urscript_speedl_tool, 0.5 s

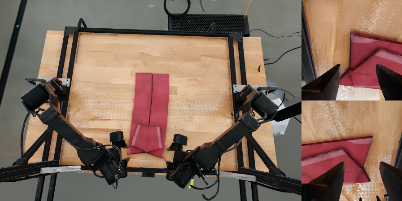R 80 847 -37, -49 87 8, -23 -4 -97, 39. L -97 854 -27, 48 88 6, -14 1 99, 39. Camera 913, 1 97 25, 100 -1 0

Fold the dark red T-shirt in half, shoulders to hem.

speedl(in_tool([0.012, 0.002, -0.005, 0.04, -0.17, -0.02]), a=5) # right
rq_move(126) # right
speedl(in_tool([0.006, -0.003, -0.015, -0.03, -0.17, 0.02]), a=5) # left
rq_move(128) # left
